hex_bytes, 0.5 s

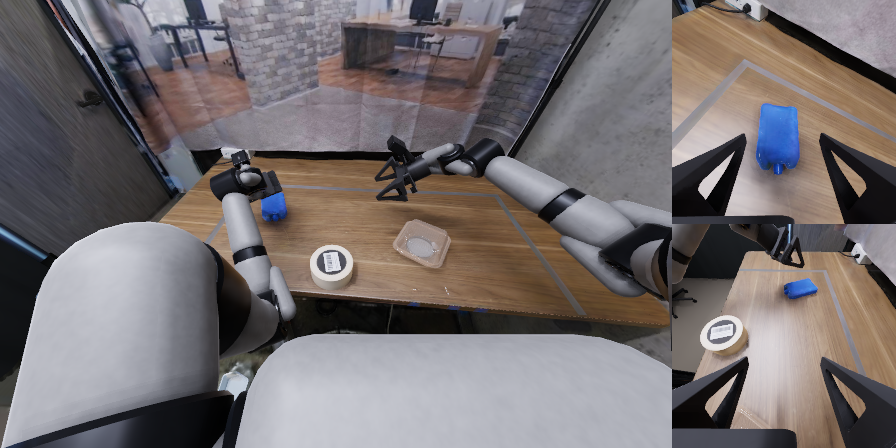R 126 360 503, -81 58 7, 9 0 100, 89. L -238 423 571, -6 63 78, 92 -27 28, 88. Base. Camera 534, 0 71 70, 100 0 0

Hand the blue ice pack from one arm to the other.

79A80184F8007F57F40147A77E28498017F07FC017800800800
